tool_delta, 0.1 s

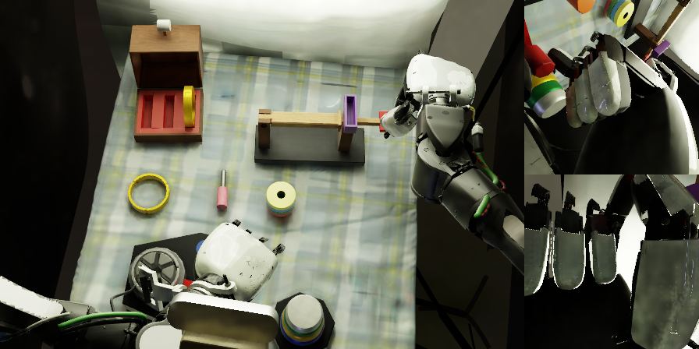R 195 906 532, -63 67 39, -52 0 -85, 0, tips 43 84 63, 45 58 67, 27 75 4, 41 71 -10, 53 70 -27. L -28 954 269, 22 97 -9, 47 -2 88, 19, tips 20 -93 80, 19 -48 81, 19 -74 17, 37 -73 8, 51 -74 -6. Camera 1016, 0 90 43, 100 0 0

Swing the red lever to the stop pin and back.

R500500500500500500500t500501500i500500500 L498467500506499514481
